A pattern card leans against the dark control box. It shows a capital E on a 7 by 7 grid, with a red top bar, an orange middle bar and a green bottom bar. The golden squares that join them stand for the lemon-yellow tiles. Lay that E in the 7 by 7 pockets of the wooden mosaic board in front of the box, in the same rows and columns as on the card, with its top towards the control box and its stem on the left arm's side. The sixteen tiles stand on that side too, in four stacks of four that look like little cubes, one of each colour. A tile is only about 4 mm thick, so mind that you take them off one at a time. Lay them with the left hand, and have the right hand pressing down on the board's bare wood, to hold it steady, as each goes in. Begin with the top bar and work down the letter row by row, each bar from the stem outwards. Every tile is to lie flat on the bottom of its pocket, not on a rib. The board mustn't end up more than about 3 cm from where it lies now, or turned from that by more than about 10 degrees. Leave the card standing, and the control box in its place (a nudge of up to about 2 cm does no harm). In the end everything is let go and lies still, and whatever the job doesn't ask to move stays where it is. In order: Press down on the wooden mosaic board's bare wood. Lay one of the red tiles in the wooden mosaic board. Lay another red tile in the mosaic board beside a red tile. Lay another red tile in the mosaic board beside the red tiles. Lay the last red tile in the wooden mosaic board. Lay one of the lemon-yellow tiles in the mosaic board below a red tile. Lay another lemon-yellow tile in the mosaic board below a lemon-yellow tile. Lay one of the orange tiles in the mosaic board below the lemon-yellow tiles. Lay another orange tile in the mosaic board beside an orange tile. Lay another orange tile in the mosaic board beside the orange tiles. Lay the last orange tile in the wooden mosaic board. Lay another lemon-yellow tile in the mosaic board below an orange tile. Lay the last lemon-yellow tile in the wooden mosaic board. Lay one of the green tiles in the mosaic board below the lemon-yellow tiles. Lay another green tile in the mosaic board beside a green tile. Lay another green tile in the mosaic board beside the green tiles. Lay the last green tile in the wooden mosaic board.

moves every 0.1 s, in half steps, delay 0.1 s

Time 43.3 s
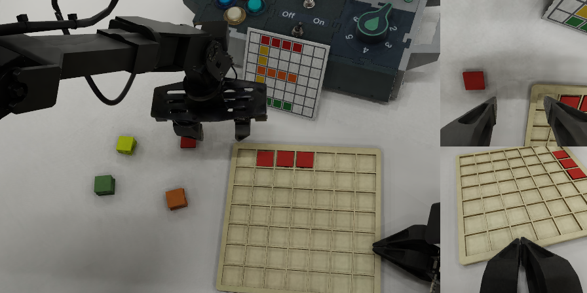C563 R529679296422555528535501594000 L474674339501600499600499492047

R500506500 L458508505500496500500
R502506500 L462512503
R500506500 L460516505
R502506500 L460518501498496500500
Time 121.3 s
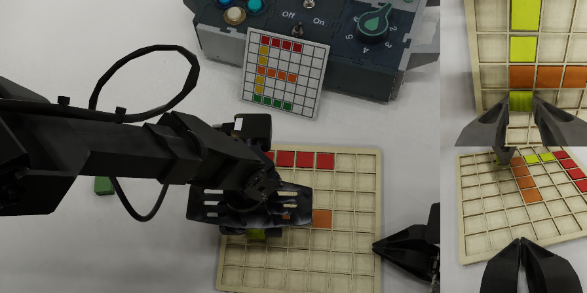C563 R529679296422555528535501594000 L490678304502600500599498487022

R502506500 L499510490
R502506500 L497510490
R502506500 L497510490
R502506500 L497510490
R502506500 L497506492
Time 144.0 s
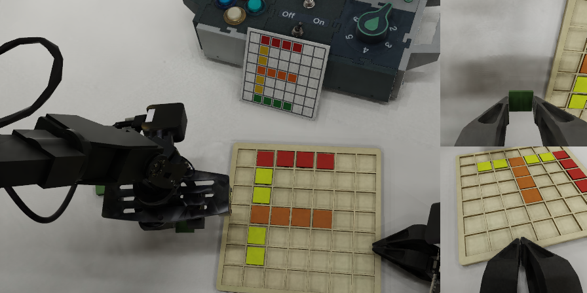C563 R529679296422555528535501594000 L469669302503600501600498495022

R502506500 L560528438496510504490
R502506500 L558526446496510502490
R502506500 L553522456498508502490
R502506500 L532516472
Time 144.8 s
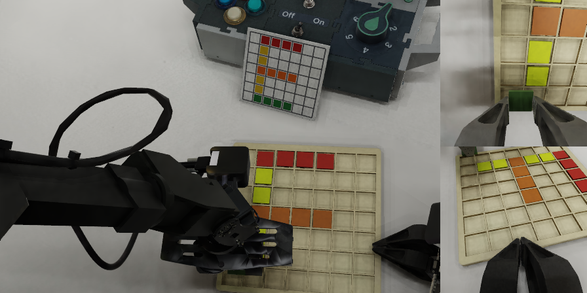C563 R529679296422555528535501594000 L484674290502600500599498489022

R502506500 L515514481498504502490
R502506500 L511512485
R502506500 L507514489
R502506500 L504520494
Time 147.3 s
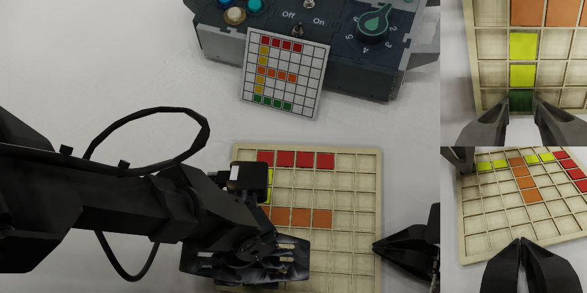C563 R529679296422555528535501594000 L487679288501600499599499487022

R502506500
R502506500
R502506500 L500500500500500500514
R502506500 L500500500500500500505
R502506500
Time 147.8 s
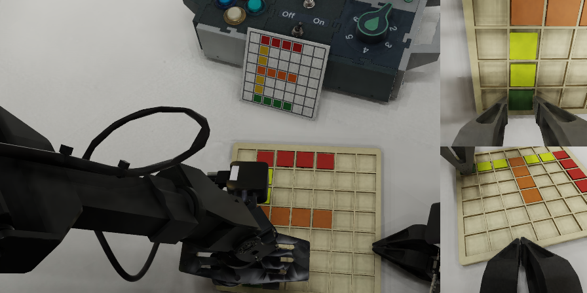C563 R529679296422555528535501594000 L487679288501600499599499487030

R502506500
R502506500
R502506500
R502506500
R502506500 L500490500
R502506500 L500480500
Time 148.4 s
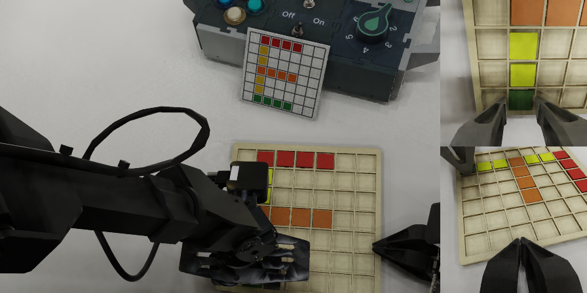C563 R529679296422555528535501594000 L488679288501600499599499487027

R502506500 L479474515500496500520
R502506500 L454474527500490500520
R502506500 L437478542500486500512
R502506500 L429484545500486500500
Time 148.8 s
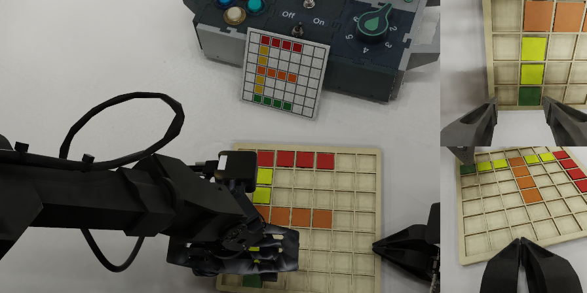C563 R529679296422555528535501594000 L482674292501600500599499489046

R502506500 L440488538500488500500
R502506500 L438492536498488500500
R502506500 L434494539498490500500
R502506500 L431494543500488500500
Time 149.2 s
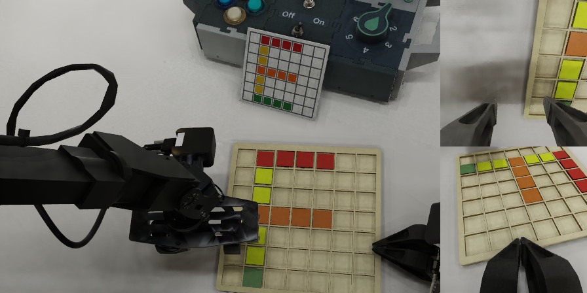C563 R529679296422555528535501594000 L471672299501600500600499494047

R502506500 L429498543500486500500
R502506500 L429500543498488500500
R502506500 L427500543498488502500
R502506500 L452500531500490500500
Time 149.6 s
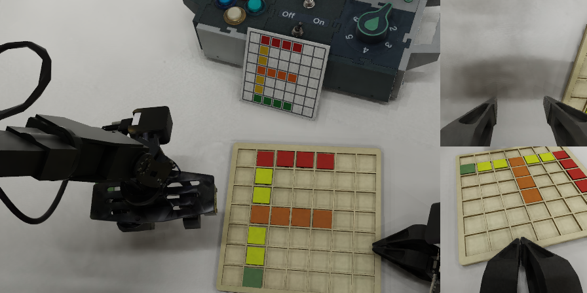C563 R529679296422555528535501594000 L458672306501600499600499500047

R502506500 L454502533500490500500
R502506500 L449504542500492500500
R502506500 L437504552502488500500
R502506500 L431508553500486500500
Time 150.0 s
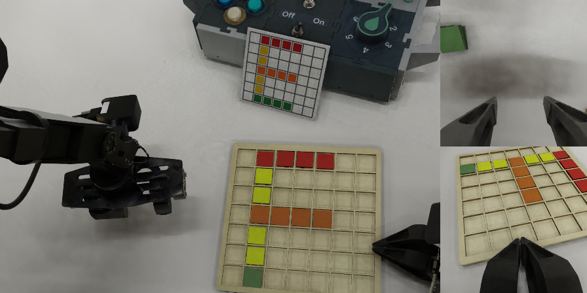C563 R529679296422555528535501594000 L449672312500600499600500504047

R502506500 L435510553502488498500
R502506500 L441510546500488498500
R502506500 L466506532502492500500
R502506500 L474508528502492500500
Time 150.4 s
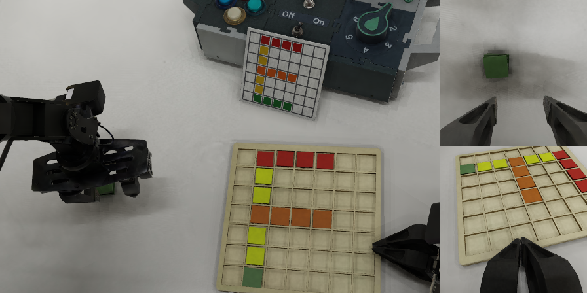C563 R529679296422555528535501594000 L438673318501600499600499510047

R502506500 L476510528502494500500
R502506500 L472512530502492500500
R502506500 L474510528502492500500
R502506500 L478508526502494500500
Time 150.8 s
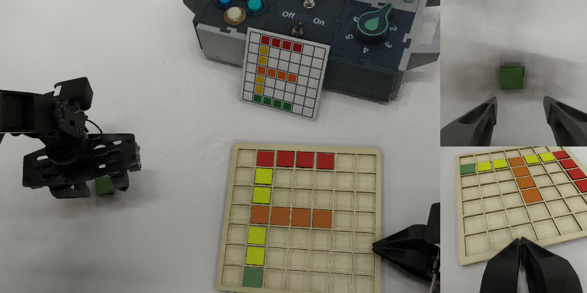C563 R529679296422555528535501594000 L435675320501600499599499512047

R502506500 L483506521
R502506500 L491510519
R502506500 L495514518
R502506500 L497518518
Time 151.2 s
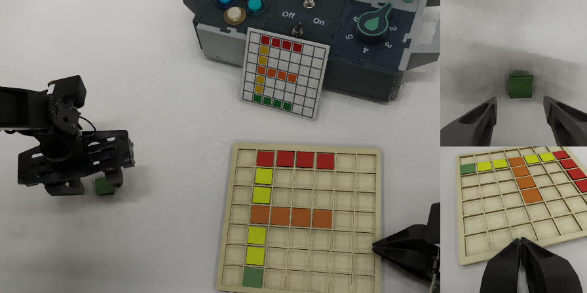C563 R529679296422555528535501594000 L433676322501600499599500513047

R502506500 L497516520
R502506500 L497510516
R502506500 L497506514
R502506500 L497502512
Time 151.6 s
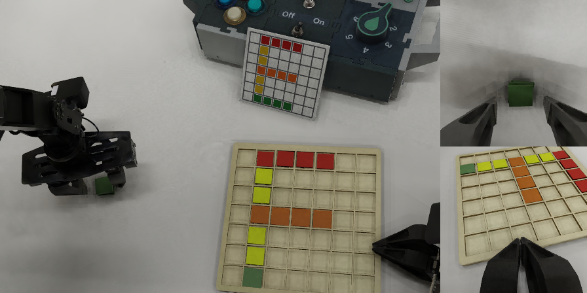C563 R529679296422555528535501594000 L433678322501600499599500513047

R502506500 L497502512
R502506500 L497502512
R502506500 L497502512
R502506500 L499500510
R502506500 L498500504
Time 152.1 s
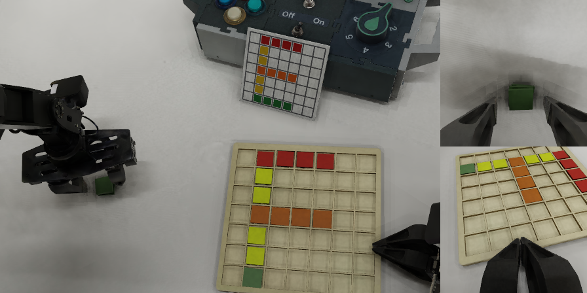C563 R529679296422555528535501594000 L433678324501600500599499513047

R502506500
R502506500
R502506500
R502506500
R502506500 L500500500500500500467
R502506500 L500500500500500500467
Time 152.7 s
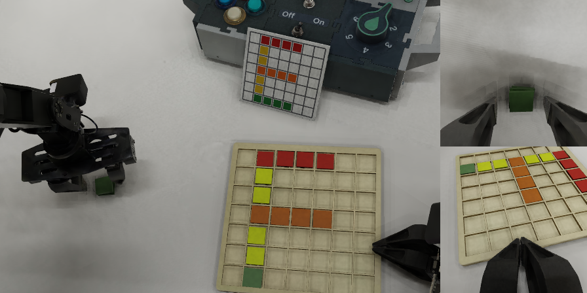C563 R529679296422555528535501594000 L433678324501600500599499514035

R502506500 L502500500500500500480
R502506500 L500500500500500500492
R502506500 L500500500500500500492
R502506500 L500500500500500500492
R502506500 L500492500
R502506500 L500482500
R502506500 L500448500
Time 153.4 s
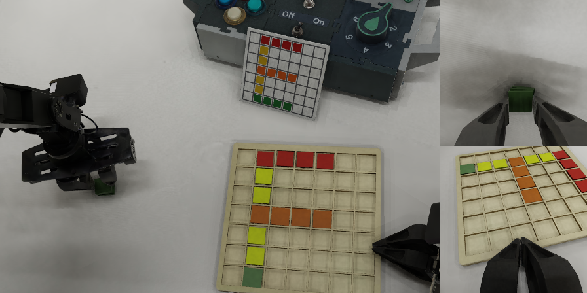C563 R529679296422555528535501594000 L433678324501600499599499514022

R502506500 L500418502
R502506500 L500436504
R502506500 L500466504
R502506500 L500488502
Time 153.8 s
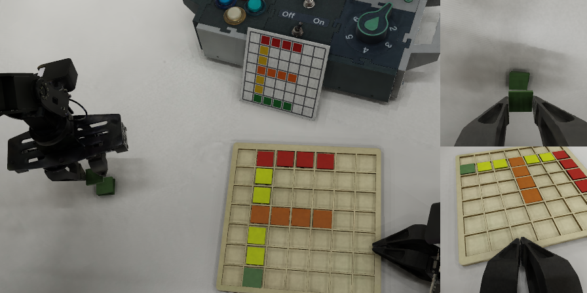C563 R529679296422555528535501594000 L433668324501600499599499514022

R502506500 L500494504
R502506500 L500494504
R502506500 L500494504
R502506500 L500496504
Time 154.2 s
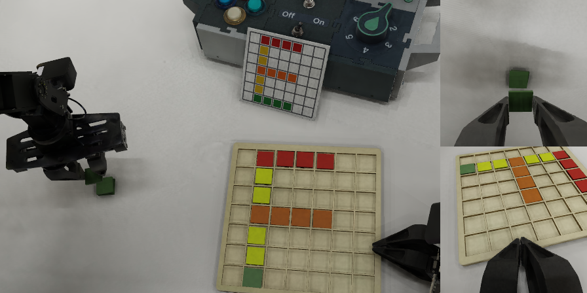C563 R529679296422555528535501594000 L433668324501600500599499514022

R502506500
R502506500
R502506500
R502506500 L521498487500502500490
R502506500 L544496473500508500490
R502506500 L565498457498512500490
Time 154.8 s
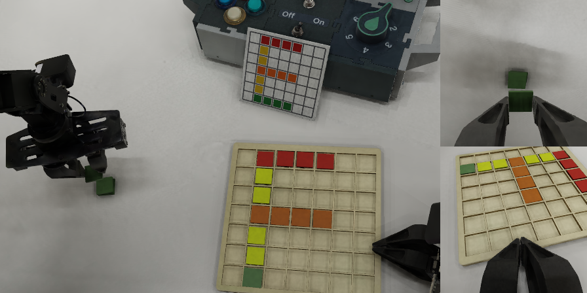C563 R529679296422555528535501594000 L435666324501600501599499513022

R502506500 L575504447496514500490
R502506500 L555506454496510500490
R502506500 L555510454496510500490
R502506500 L559510450498508500490
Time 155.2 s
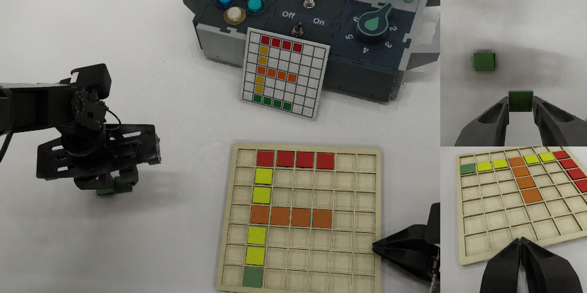C563 R529679296422555528535501594000 L446666318501600501600498508022

R502506500 L563512448496510500490
R502506500 L564512445496510502490
R502506500 L566514443496510502490
R502506500 L566514443498512502490
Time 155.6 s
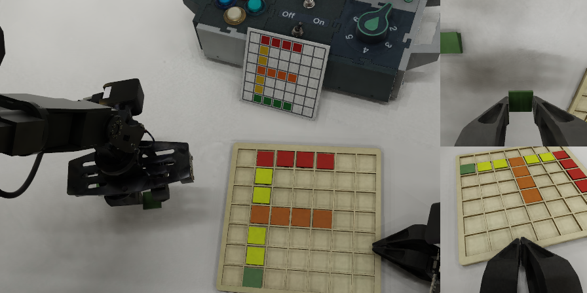C563 R528679296422555528535501594000 L458667311502600501600498504022

R502506500 L566518441496512502490
R502506500 L564520441496510502490
R502506500 L562522442496510502490
R502506500 L562522444496510502490
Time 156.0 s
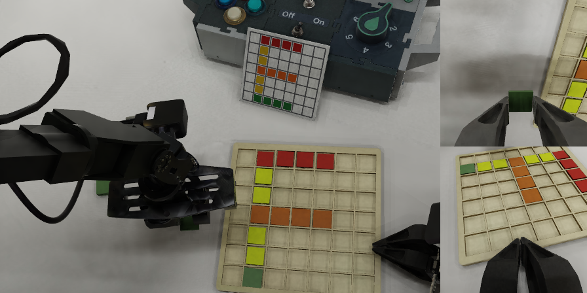C563 R528679296422555528535501594000 L471669303502600501600498499022

R502506500 L564522445496512502490
R502506500 L563520454498510502490
R502506500 L563520454498510502490
R502506500 L559520458498510502490
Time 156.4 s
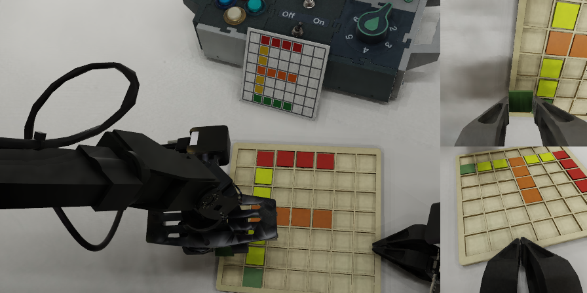C563 R528679296422555528535501594000 L482672295502600500600498495022

R502506500 L551520460498510502490
R502506500 L542520467498510502490
R502506500 L532518474500508502490
R502506500 L524516476500508502490
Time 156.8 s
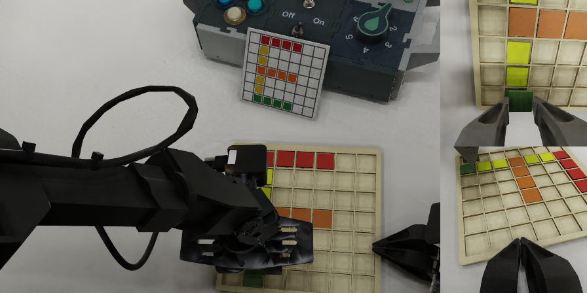C563 R528679296422555528535501594000 L490674290502600500600498490022

R502506500 L521514481498506502490
R502506500 L517512483498506502490
R502506500 L511510485
R502506500 L505514490
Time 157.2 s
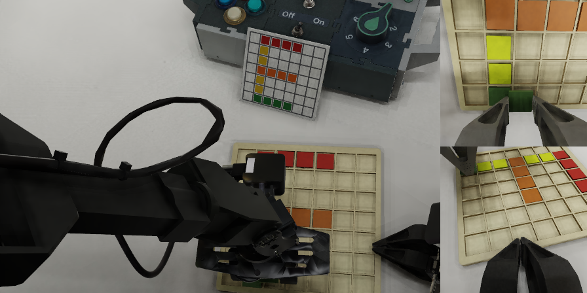C563 R528679296422555528535501594000 L494675288502600500599498488022

R502506500 L503518492
R502506500 L504520496
R502506500 L504518496
R502506500 L502512494
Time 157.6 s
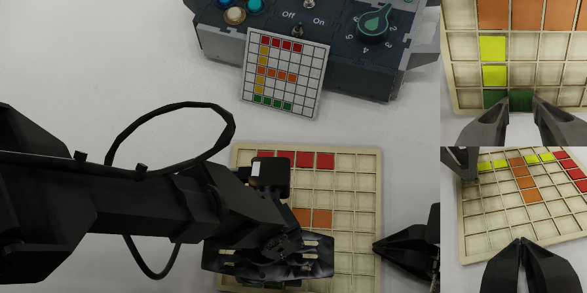C563 R528679296422555528535501594000 L495678288502600499599498487022

R502506500 L499508492
R502506500 L497506492
R502506500 L497506492
R502506500 L497506492
R502506500 L497506492
R502506500 L498506494
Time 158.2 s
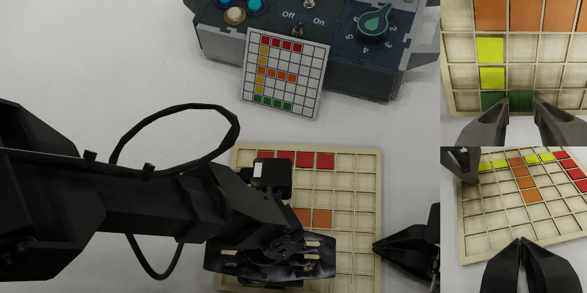C563 R528679297422555528535501594000 L495678288501600499599498487022

R502506500 L498502496
R502506500
R502506500
R502506500
R502506500 L498500498500500500514
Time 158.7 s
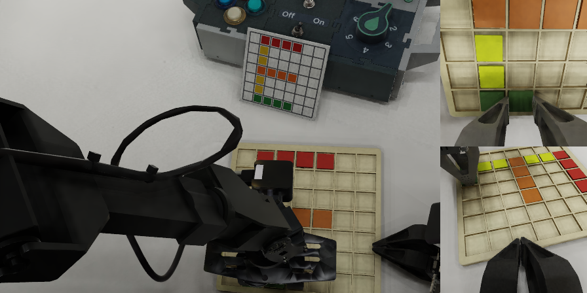C563 R528679297422555528535501594000 L495679288501600499599499487022

R502506500 L498500498500500500505
R502506500
R502506500
R502506500
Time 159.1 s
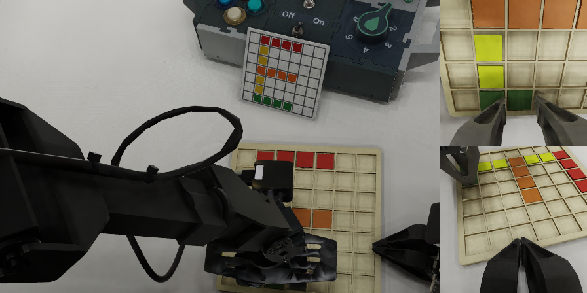C563 R528679297422555528535501594000 L495679288501600499599499487027

R502506500
R502506500
R502506500 L498490500
R502506500 L498480500
R502506500 L477474512500498500521
R502506500 L456472525500494500520
R502506500 L436476538500492500512
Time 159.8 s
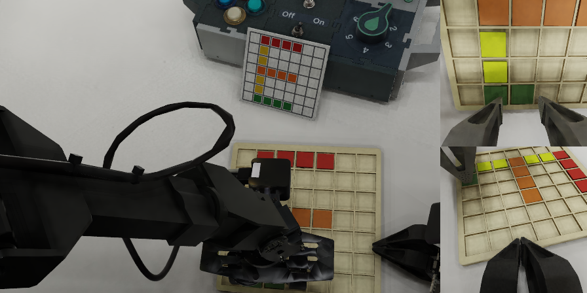C563 R528679297422555528535501594000 L492675288501600499599499487046

R502506500 L427482545500490500500
R502506500 L442488534500492500500
R502506500 L442490534500492500500
R502506500 L436492538
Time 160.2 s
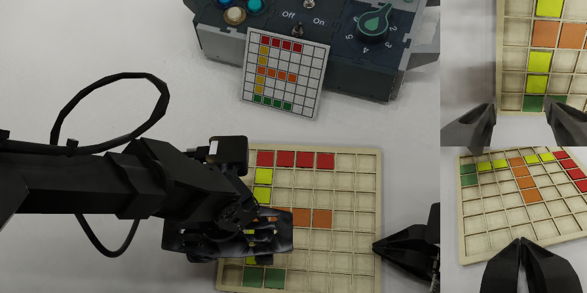C563 R528679297422555528535501594000 L481673295501600499600499491047

R502506500 L434492539500494500500
R502506500 L431494541500492500500
R502506500 L429496541500492500500
R502506500 L427498541500492500500
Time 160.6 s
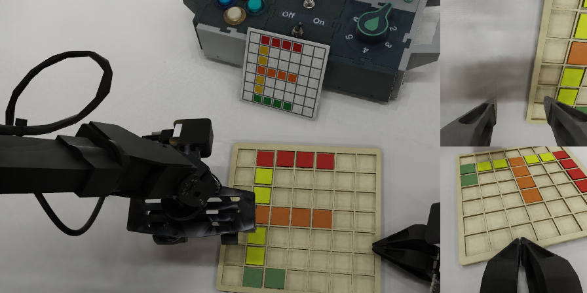C563 R528679297422555528535501594000 L470672302501600499600499494047

R502506500 L427500543500492500500
R502506500 L427502543500492500500
R502506500 L427502541500492500500
R502506500 L425504541500492500500
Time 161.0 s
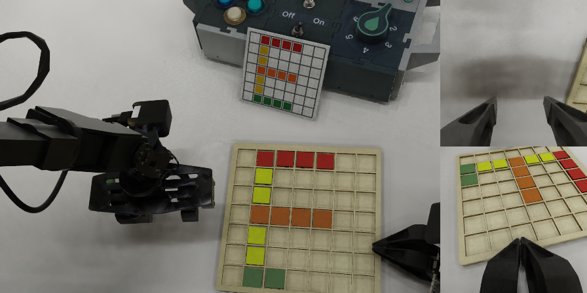C563 R528679297422555528535501594000 L457672309501600499600499498047

R502506500 L425508543500492500500
R502506500 L433508541500492500500
R502506500 L435510547502492498500
R502506500 L439510546502492498500
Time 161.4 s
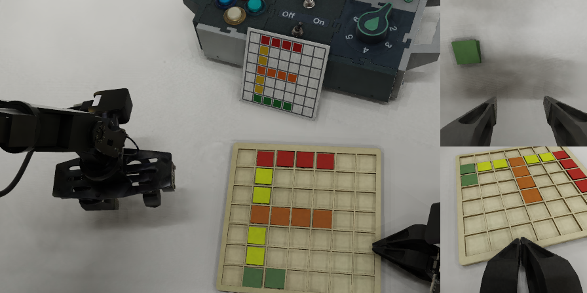C563 R528679297422555528535501594000 L445673315500600499600500501047

R502506500 L445510542502492500500
R502506500 L454512535502492500500
R502506500 L462512533
R502506500 L466512528502494500500
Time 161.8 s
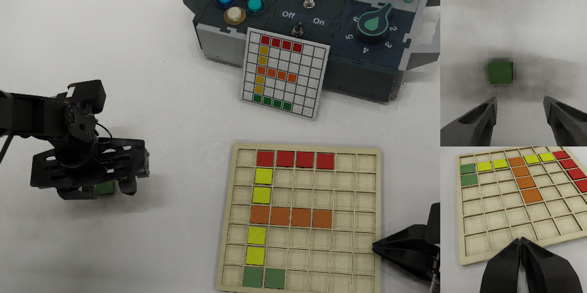C563 R528679297422555528535501594000 L437675319501600499600499505047

R502506500 L472508526
R502506500 L478506524
R502506500 L483506519
R502506500 L489508519
